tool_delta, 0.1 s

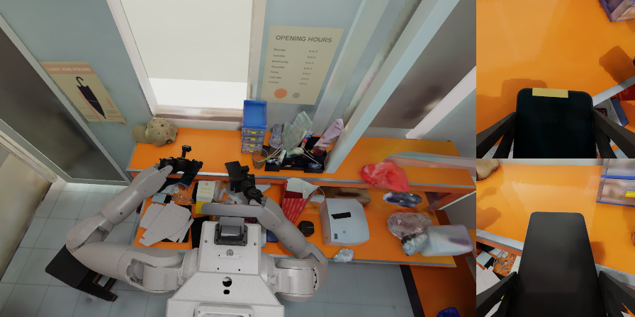R 22 1122 601, -35 52 78, 94 16 31, 85. L -214 1122 675, 50 72 48, 85 -30 -43, 78. Camera 1536, 2 84 54, 100 -2 0

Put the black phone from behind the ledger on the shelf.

R515487516499503498460 L512476501508501498459
